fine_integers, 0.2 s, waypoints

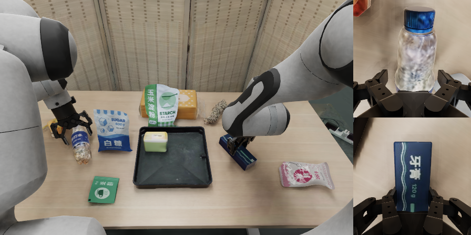R 484 -212 35, 1 2 -100, 55 -84 -1, 47. L 498 429 27, -30 -34 -89, 48 -86 16, 85. Camera -73 26 722, 72 1 -69, 5 -100 3
48372,-21207,3503,-29963,-8982,-193,4670,49835,42860,2718,27449,6626,-5579,8460

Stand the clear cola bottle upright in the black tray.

49067,-21138,5811,-30134,-9011,-4,4652,49285,42171,2758,27586,6065,-5541,8478
